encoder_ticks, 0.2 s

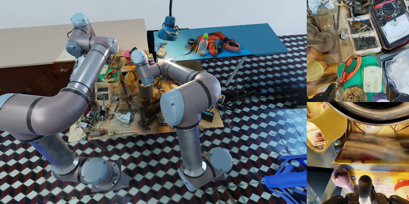R joints 112 -60 91 -157 -110 14, 704 30 179, 64 -12 -76, 2 99 -14, 21. L joints 79 -76 84 -105 -90 4, 637 305 269, 12 -3 -99, 26 97 0, 87. Camera -118 30 1006, 50 -3 -86, -8 -100 -1
3324,1370,3084,262,796,2213,21,2944,1181,3004,855,1020,2099,87

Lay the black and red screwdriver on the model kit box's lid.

3329,1398,3026,301,782,2234,0,2944,1181,3004,855,1020,2099,88
